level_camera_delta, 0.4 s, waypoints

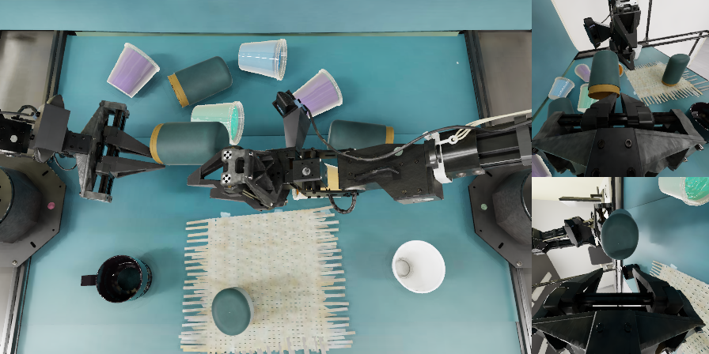R -84 523 136, -93 36 1, 36 93 0, 64. L -170 561 187, 97 22 -11, -13 10 -99, 7. Camera 677, 0 96 28, 100 0 0

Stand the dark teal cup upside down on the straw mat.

R506501570500514500501 L500500500500500500497
